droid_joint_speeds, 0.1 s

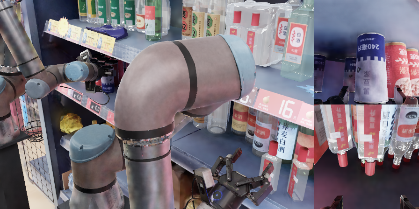R joints -21 -45 125 -11 -35 -245, 248 -635 486, 84 -11 54, 13 99 0, 87. L joints 33 -82 150 -168 -19 -79, 496 241 453, 83 46 -31, -49 87 0, 73. Camera -454 -932 947, 68 61 -40, 67 -75 0

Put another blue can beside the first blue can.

[0.00, 0.00, 0.00, 0.00, 0.00, 0.00, 0.00, -0.07, 0.05, -0.01, 0.01, 0.01, -0.03, 0.17]
